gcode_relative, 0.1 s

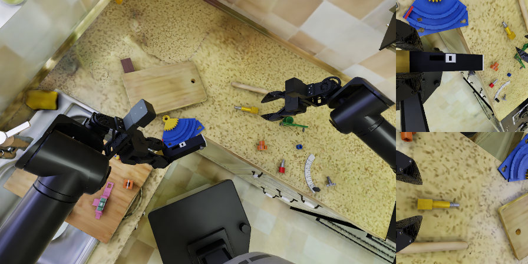R 461 -354 68, 21 39 -90, 90 -43 2, 53. L 410 61 164, -35 -60 -72, -90 -1 44, 32. Camera 363 79 799, 13 -20 -97, -36 -92 14

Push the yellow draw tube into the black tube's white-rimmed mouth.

T1 G91 G1 X-0.1 Y-1.3 Z-0.2 A0.1 B0.1 C-0.1 S53.9
T2 G91 G1 X0.4 Y0.5 Z-0.1 A0.3 B-0.2 C-0.4 S0.0
